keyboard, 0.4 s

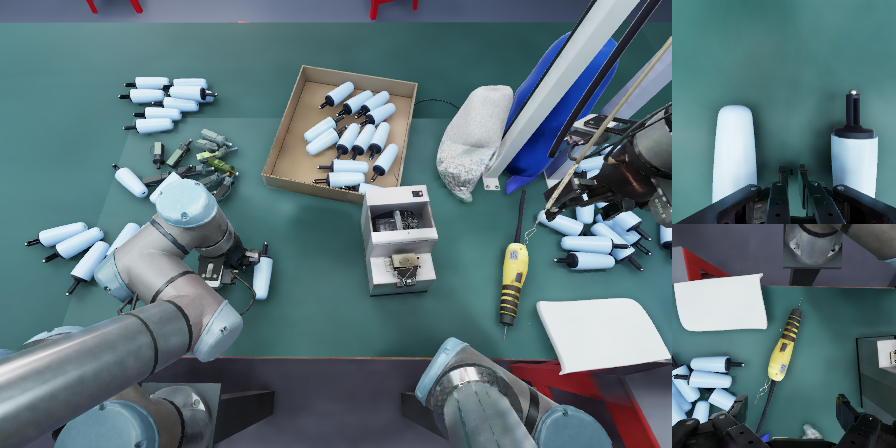R 392 496 250, -1 100 0, -100 -1 1, 88. L -228 738 241, 0 100 1, -100 0 4, 13. Camera 757, -1 90 43, 100 1 0

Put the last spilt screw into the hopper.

R> x1 L> w1 q1 x1
